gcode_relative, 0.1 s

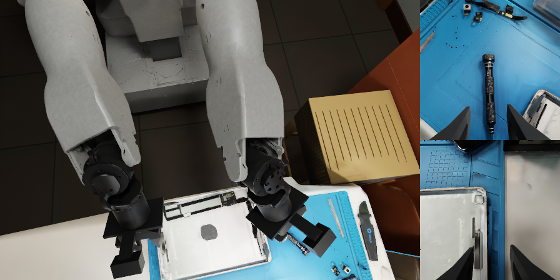R 738 -74 59, 62 3 -79, 0 -100 -3, 35. L 762 210 56, 51 34 -79, 56 -83 1, 35. Base. Camera 710 57 591, -30 6 -95, 19 98 0

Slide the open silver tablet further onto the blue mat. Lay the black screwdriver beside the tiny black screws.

T1 G91 G1 X2.3 Y-1.5 Z0.8 A0.0 B0.0 C0.0 S35.3
T2 G91 G1 X0.8 Y4.1 Z0.0 A0.1 B0.2 C0.4 S35.7
